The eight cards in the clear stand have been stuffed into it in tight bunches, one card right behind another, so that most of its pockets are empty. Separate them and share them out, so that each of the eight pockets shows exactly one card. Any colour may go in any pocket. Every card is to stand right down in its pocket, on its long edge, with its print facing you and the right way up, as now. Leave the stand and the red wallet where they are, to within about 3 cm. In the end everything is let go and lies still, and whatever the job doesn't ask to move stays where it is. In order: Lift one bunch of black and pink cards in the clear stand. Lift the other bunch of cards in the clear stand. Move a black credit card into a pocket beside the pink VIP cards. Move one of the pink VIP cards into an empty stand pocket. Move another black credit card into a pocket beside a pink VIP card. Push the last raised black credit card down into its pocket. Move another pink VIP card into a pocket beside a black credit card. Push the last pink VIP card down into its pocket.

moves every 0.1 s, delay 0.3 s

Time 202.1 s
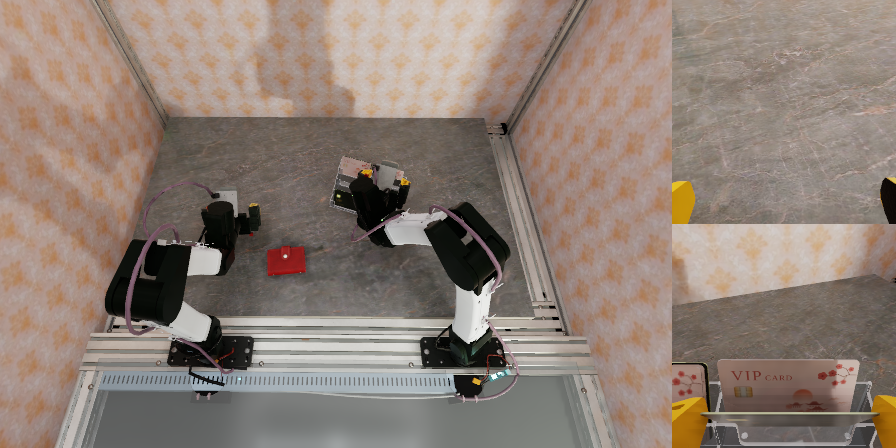C561 R536708405531528591595499468085 L429721387492547588600502508093

hold
hold
hold
R501492501
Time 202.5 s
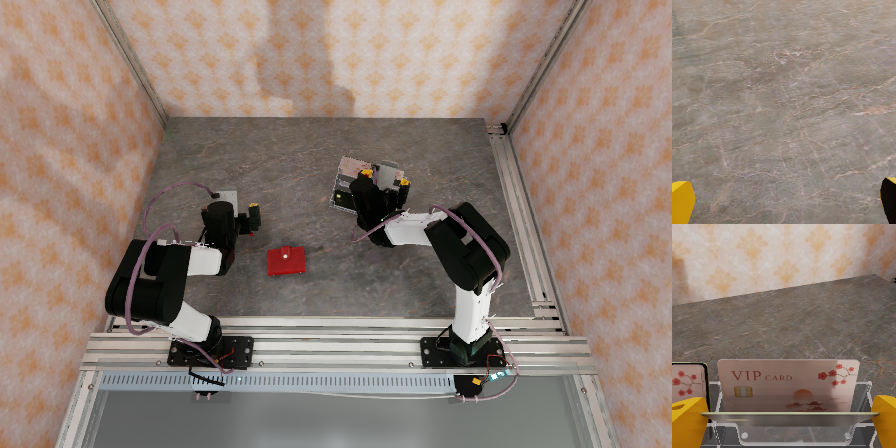C561 R536708405531528591595499468084 L429721387492547588600502508093

R501484502
R501475502
R501466502
R501457502
R502451502
R503451502
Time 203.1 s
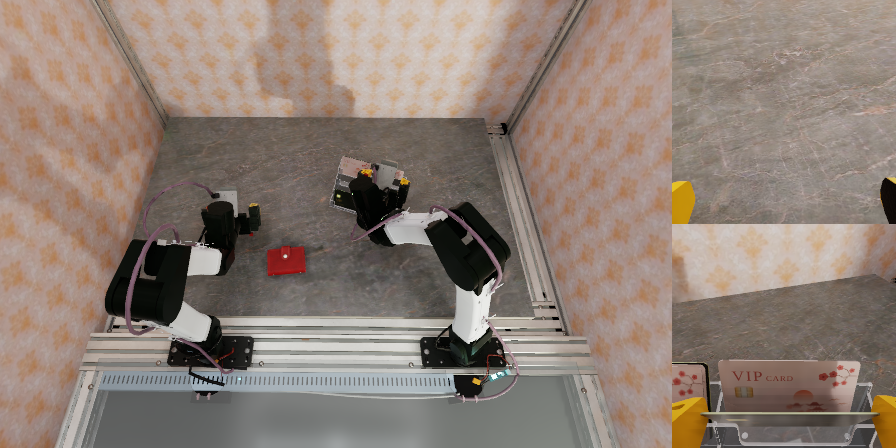C561 R535708405531529591595498469085 L429721387492547588600502508093

R503454501
R504461499500501501500
R504466498
R504473495495501503500
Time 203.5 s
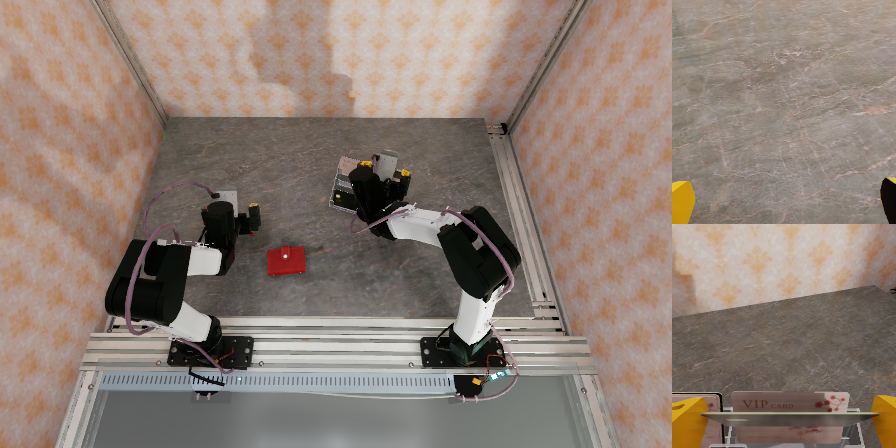C561 R535699405530529591595498469085 L429721387492547588600502508093

R503479493490501505500
R503483494485501508500
R505487494481502510500
R508493493477502510500
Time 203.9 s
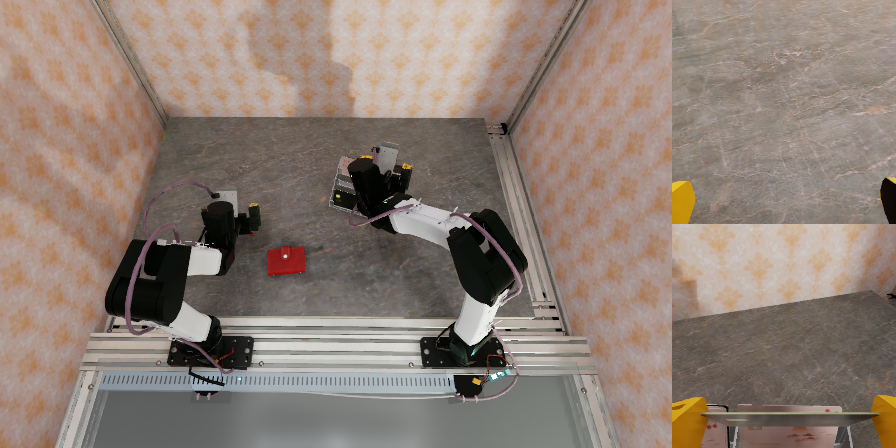C561 R534694405530533590595496470085 L429721387492547588600502508093

R510499492474502510500
R509510491473502508500
R508522490473501506500
R507535489478501503500
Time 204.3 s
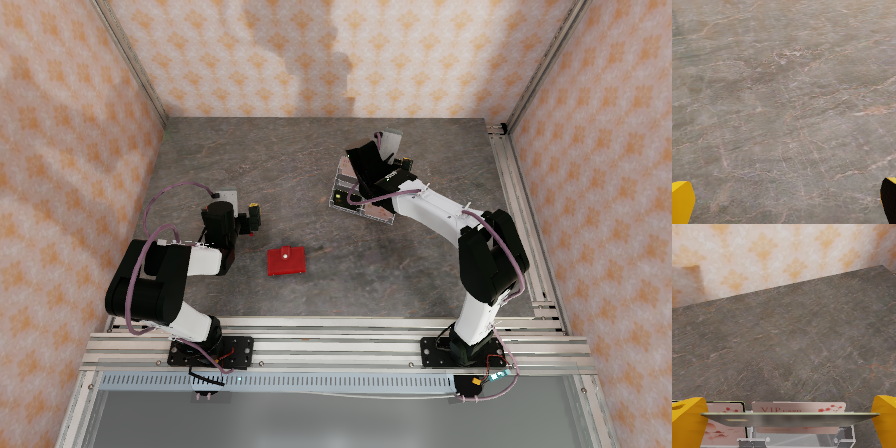C561 R533688406525549583595501470085 L429721387492547588600502508093

R506536489484501501500
R505529492491501500500
R505524495495502500500
R505522497497502500500
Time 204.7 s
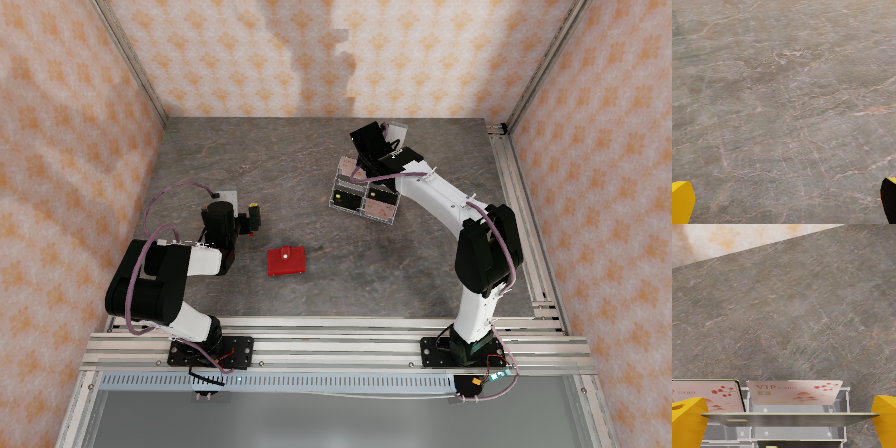C561 R534692405521567571595502470085 L429721387492547588600502508093

R504517500
R504513503
R503511504
R503511504501503500500
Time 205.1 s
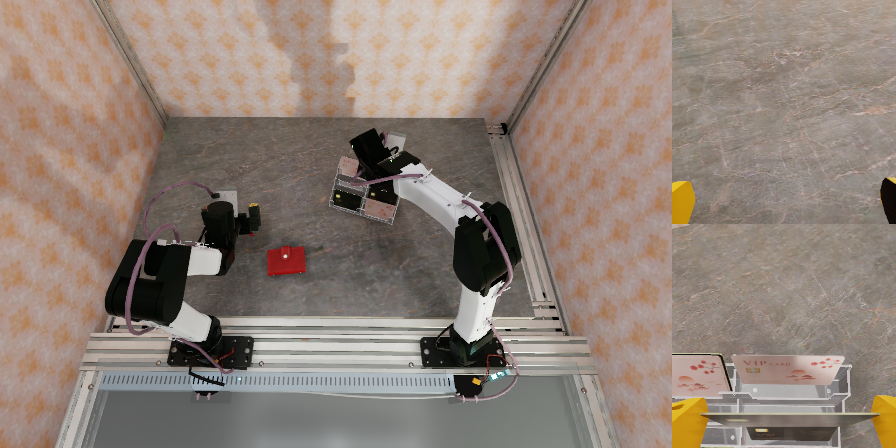C561 R534700402521572566596500470085 L429721387492547588600502508093

R504511504
R504510504
R504507503
R504504503502502500500
